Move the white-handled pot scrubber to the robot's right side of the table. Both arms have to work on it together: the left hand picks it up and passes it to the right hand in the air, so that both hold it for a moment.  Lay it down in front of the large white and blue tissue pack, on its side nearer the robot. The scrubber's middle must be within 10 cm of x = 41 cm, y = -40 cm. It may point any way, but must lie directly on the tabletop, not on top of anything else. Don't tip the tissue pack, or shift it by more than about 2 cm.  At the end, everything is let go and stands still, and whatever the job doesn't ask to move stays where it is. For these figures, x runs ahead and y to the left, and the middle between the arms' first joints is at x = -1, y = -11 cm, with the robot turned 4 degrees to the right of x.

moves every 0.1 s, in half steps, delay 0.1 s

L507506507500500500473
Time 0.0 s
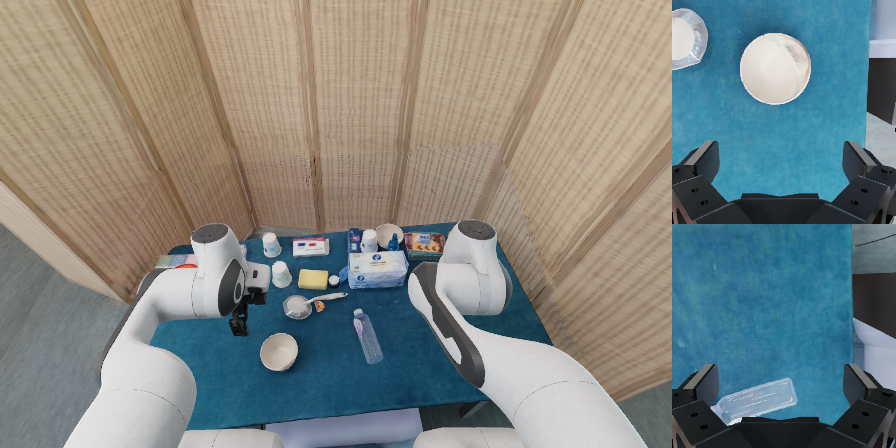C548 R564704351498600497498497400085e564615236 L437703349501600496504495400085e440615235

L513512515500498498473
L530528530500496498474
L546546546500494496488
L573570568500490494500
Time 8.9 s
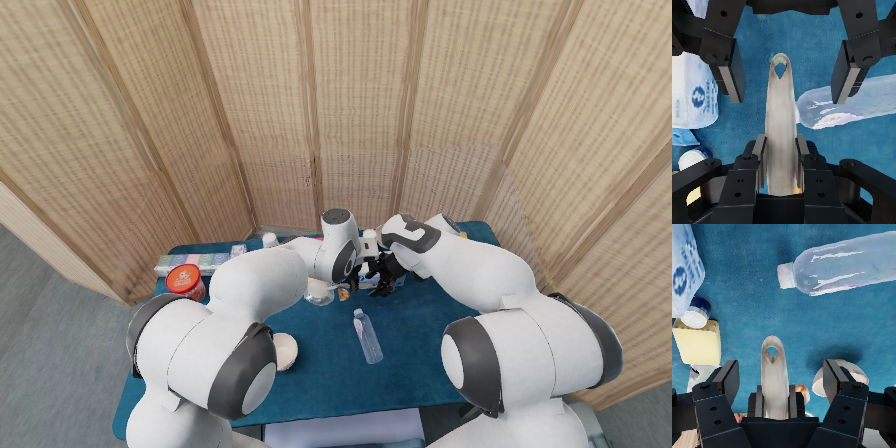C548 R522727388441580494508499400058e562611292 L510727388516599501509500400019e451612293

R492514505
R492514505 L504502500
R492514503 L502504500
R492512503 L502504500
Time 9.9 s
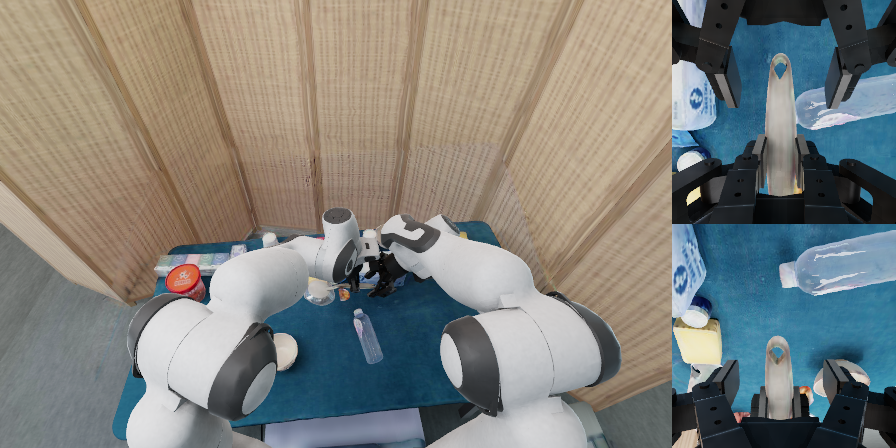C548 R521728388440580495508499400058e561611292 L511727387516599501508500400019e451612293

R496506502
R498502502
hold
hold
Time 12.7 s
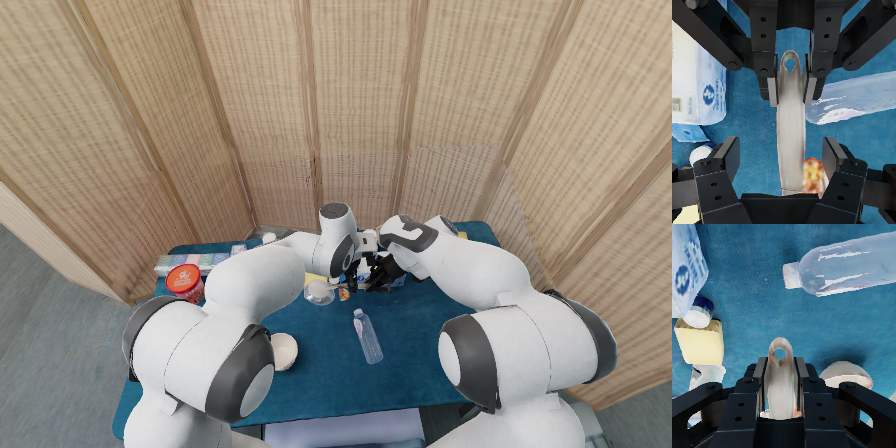C548 R520729389440580496508500400017e561611293 L504717390515599503507501400058e448611288

R516500495 L400394474
R539502493500504500490 L414418471
R561502491 L430442468494498496500
R597504486500508500490 L452464468494498496500
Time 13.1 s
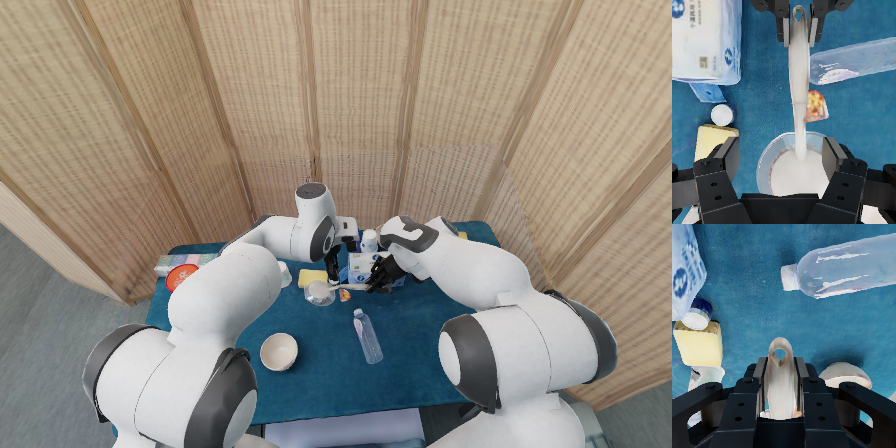C548 R523730388440580496507500400017e562611293 L492705390514599504507503400058e445609280

R624504480500510500490 L470478470494498494500
R651502472500510500490 L486490471494500494500
R665498463500510500490 L494494469494500494500
R670494455498510500490 L498496470494500494500
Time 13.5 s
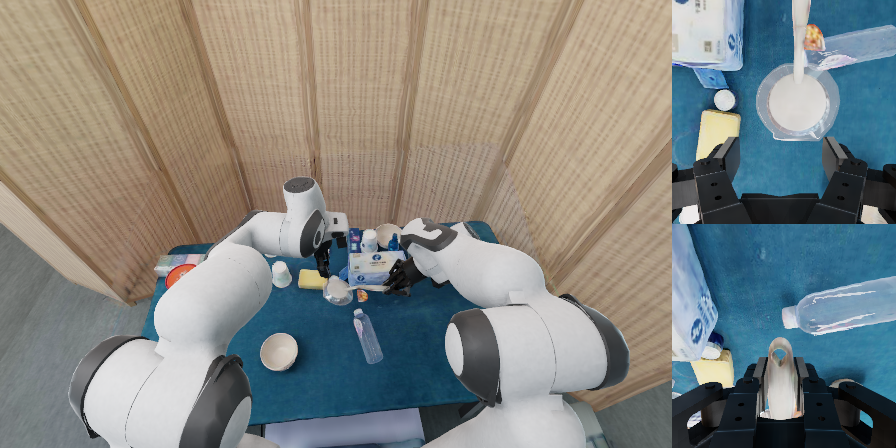C548 R542733388441580501500501400017e565611293 L488702390514599503507502400058e444608278

R670494453498510500490 L498496470494498494500
R666494453498508502490 L498496472496498494500
R664496455498508502490 L498496472496498494500
R656512458498508500490 L498496472496498494500
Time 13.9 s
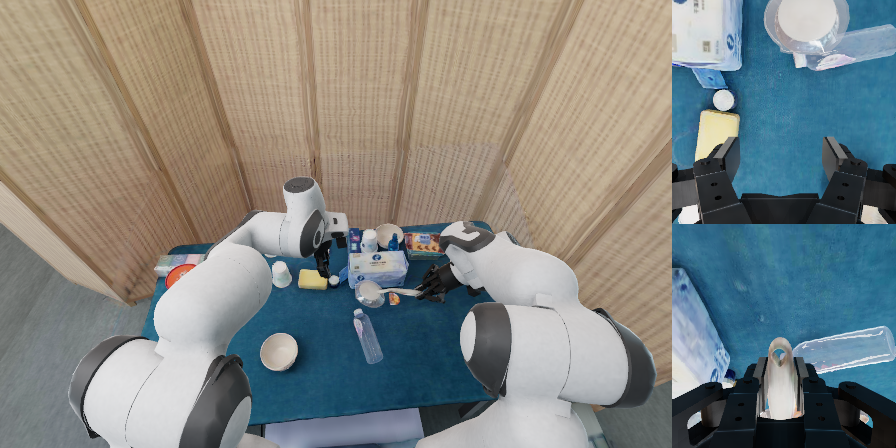C548 R567734383440580505493502400017e570611292 L488702390514599503507502400058e444608278

R650530462498508500490 L498496472496498494500
R621566470 L498496472496498494500
R594596475494500500490 L498496474
R559614487492498501490 L498496480
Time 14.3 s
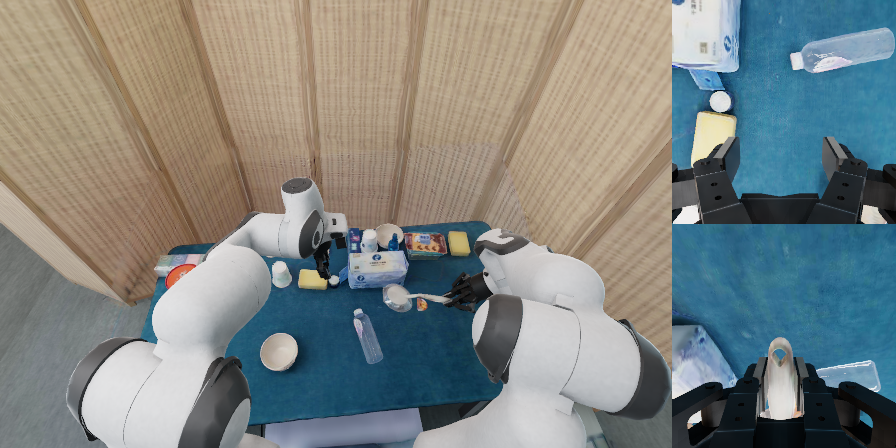C548 R586740378441580510488504401017e574612295 L488702388516599502508501400058e444608276

R534620501494498502490 L501496486
R521612508 L502498494
R515600511 L504502500
R513580513 L504502504
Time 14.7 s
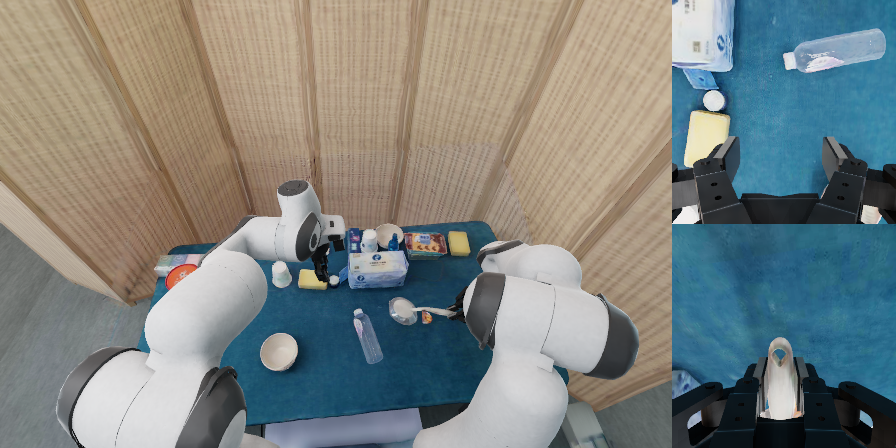C548 R589758376441580507489501401017e575618308 L488702386516599502508501400058e443608274

R513562513 L504504504
R513542513 L504504506
R513530513 L506504506
R513516513 L506502506
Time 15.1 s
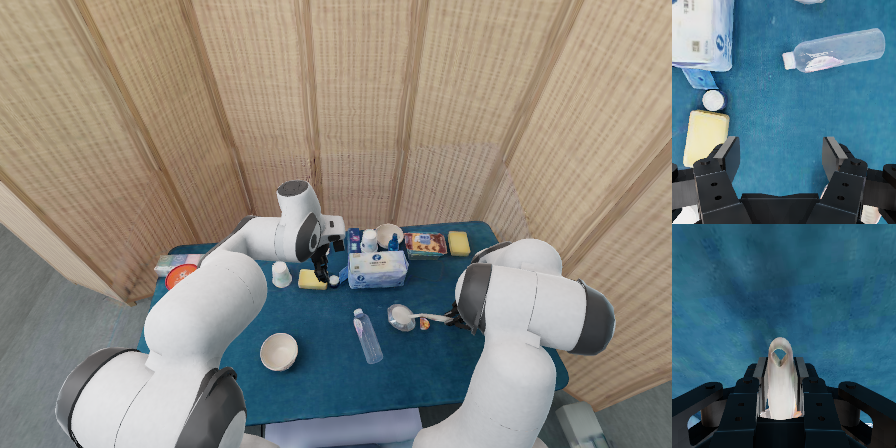C548 R589765376441581506490500401017e575622314 L488702386516599502508501400058e443608274

R511508511 L506502506
R511504511 L506502506
R511502511 L504502506
R509502509 L504502506
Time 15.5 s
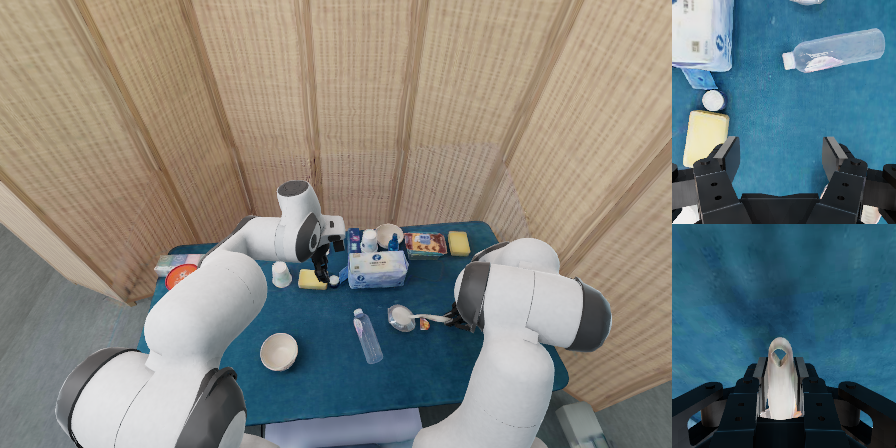C548 R589765377441581506490500401017e576623316 L488702386516599502508500400058e443608274

R509502509 L504502506
R509502509 L504502506
R509502509 L504502506
R509502509 L504502506
R509502507 L504502506
R506504504 L504502506
R502502502 L504502506
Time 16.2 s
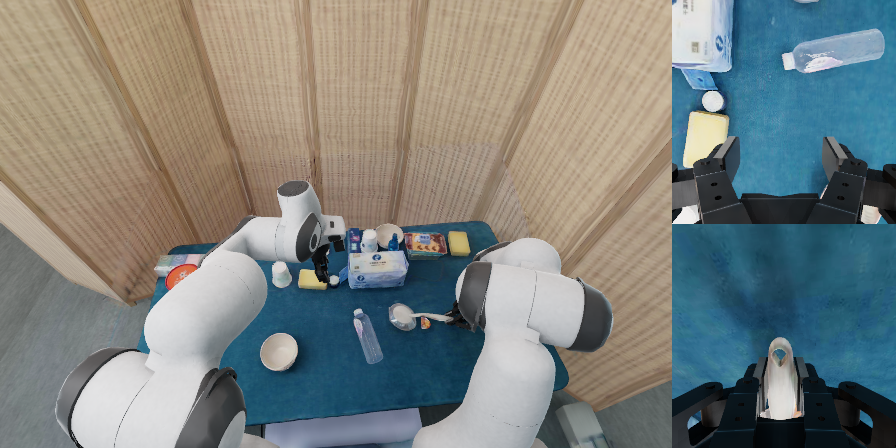C548 R591766378441581507489501401017e576623316 L488702385516599502508500400058e443608274

L504502506
L502502506
R496498500 L501502508
R496498500 L501502508
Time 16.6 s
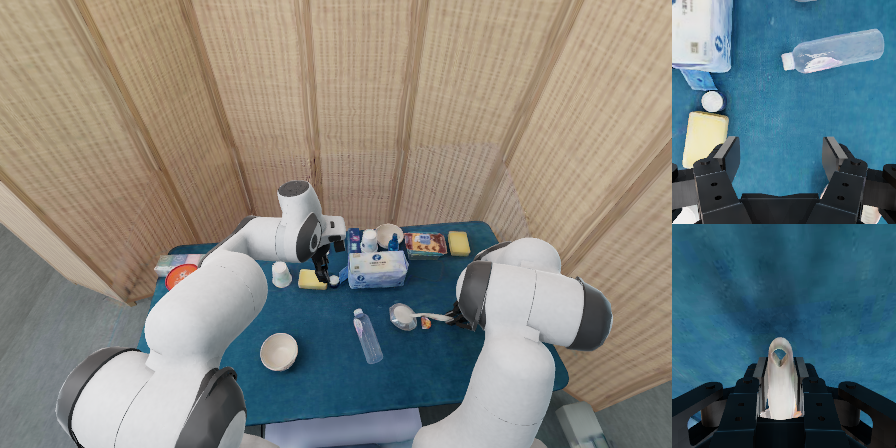C548 R591766378441581507489501401017e577623316 L488702385516599501508500400058e443608274

L501500508
L501498508
L501498508
L501498508
L502498506
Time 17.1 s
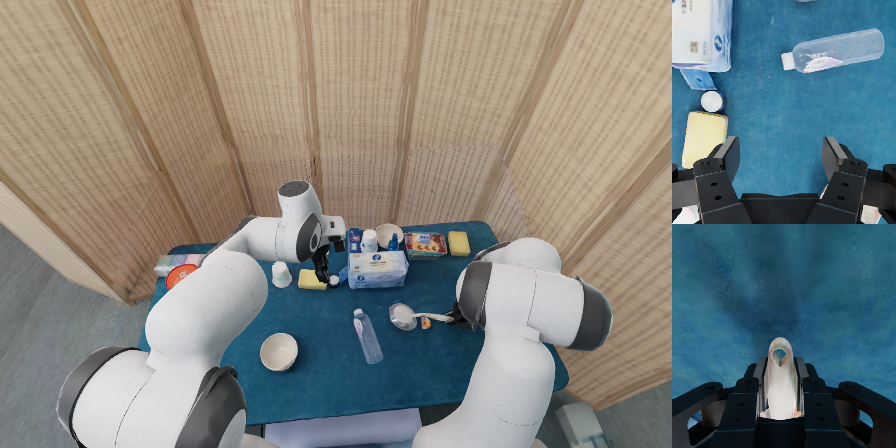C548 R591766378441581507489501401017e577623316 L488702386516599502508500400058e443608274

L502500506
hold
hold
hold
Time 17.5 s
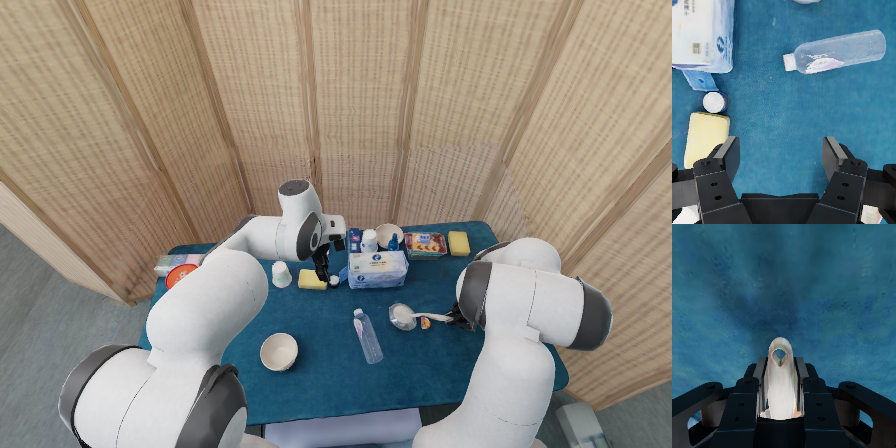C548 R591766378441580507489501401017e577623316 L488702386517599501508500400058e443608275

hold
hold
R500498500500500500540
R500498500500500500540
R500498500498500500540
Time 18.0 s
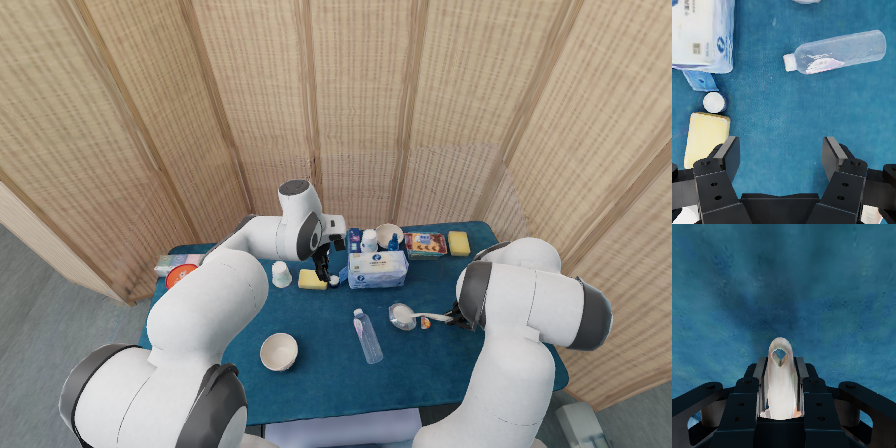C548 R590766378441580507489501401028e577623316 L488702386517599502508500400058e443608275

R502500500498500500530
R502500498498502498518
R502500498498502498506
R510484497
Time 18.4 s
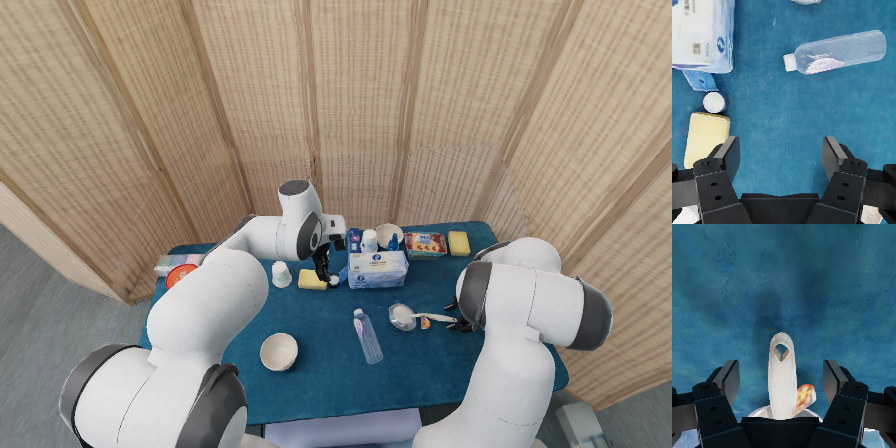C548 R590766378440580507489501401058e577623316 L488702386517599502508500400058e443608275

R516466495
R529430494
R539398489
R543378485
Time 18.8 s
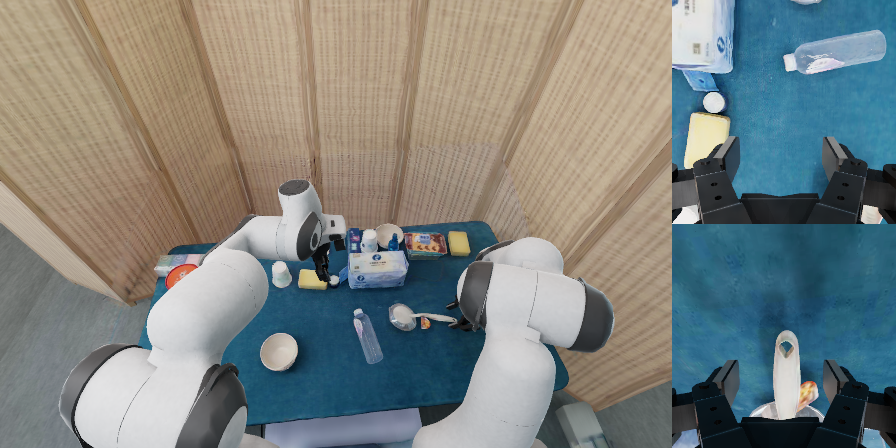C548 R593761379440580507490501401058e577622314 L488702386517599502508500400058e443608275

R541372483
R532394480
R522420480
R512454479
